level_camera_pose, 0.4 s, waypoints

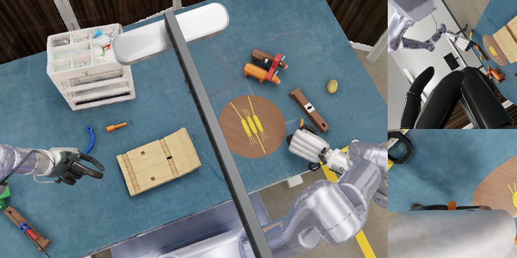R 333 1224 438, 7 86 50, -98 -3 20, 11, tips -11 99 106, -30 107 138, -31 74 86, -43 74 67, -58 71 57. L -235 1014 266, 98 19 -1, -16 84 51, 54, tips 24 89 126, 45 129 145, 34 77 77, 47 83 63, 62 81 51. Camera 1262, 0 94 35, 100 0 0
R583806359507586550402497520011t500500500i500500500m500500500r500500500l500500500 L441754317598519499484584551054t500500500i500500500m500500500r500500500l500500500

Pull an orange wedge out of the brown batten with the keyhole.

R583810359508586550402497520000i500501500 L441754317598519499484584551058i500499500
